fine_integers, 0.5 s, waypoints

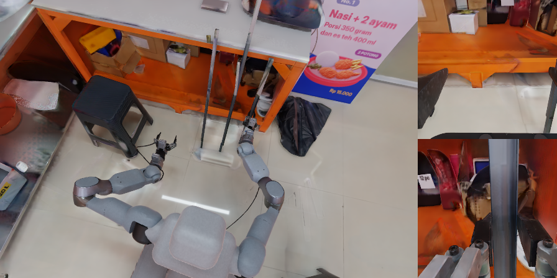R 874 -67 433, 99 10 -9, 10 -99 0, 24. L 546 388 401, 97 11 -21, 11 -99 0, 99. Camera 5 -3 1787, 39 9 -91, 33 -94 5
87408,-6675,43326,-22646,-1145,-20718,2421,54564,38777,40128,-23888,-1335,-19326,9882

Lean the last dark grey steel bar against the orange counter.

87347,-6919,42743,-22622,-1253,-20726,1986,54487,38827,40090,-23882,-1358,-19309,9960
